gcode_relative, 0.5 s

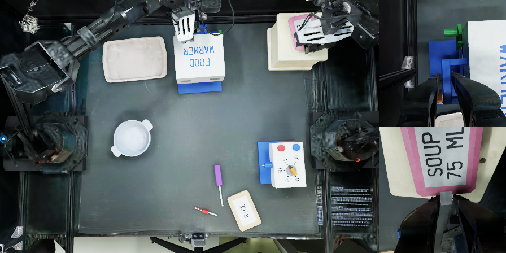R 269 -334 141, -3 -2 -100, 16 -99 2, 16. L 346 -4 130, 5 -45 -89, -100 -6 -3, 11. Camera -9 5 871, 7 2 -100, -1 -100 -2

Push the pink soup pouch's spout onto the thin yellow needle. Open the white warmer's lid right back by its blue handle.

T1 G91 G1 X-0.4 Y0.6 Z3.6 A0.0 B0.0 C0.0 S0.0
T2 G91 G1 X-49.4 Y-1.6 Z74.8 A-0.1 B-7.4 C0.0 S6.3
